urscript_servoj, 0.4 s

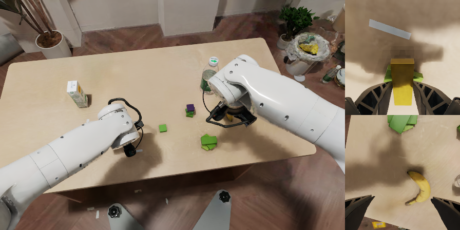R joints -12 -50 3 -84 -28 17 89, 505 -239 146, 16 -30 -94, 88 48 0, 79. L joints 21 -57 4 -82 40 -9 -67, 511 151 34, 32 14 -94, -38 92 0, 26. Camera 175 13 772, 47 -6 -88, -11 -99 1
servoj([-0.2038, -0.8774, 0.0462, -1.4691, -0.4825, 0.2955, 1.5591]) # right
rq_move(0) # right
servoj([0.3683, -0.9945, 0.0718, -1.4246, 0.6982, -0.1502, -1.1742]) # left
rq_move(170) # left

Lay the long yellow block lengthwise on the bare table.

servoj([0.3503, -0.9946, 0.0767, -1.5884, 0.7022, -0.1283, -1.2359]) # left
rq_move(205) # left
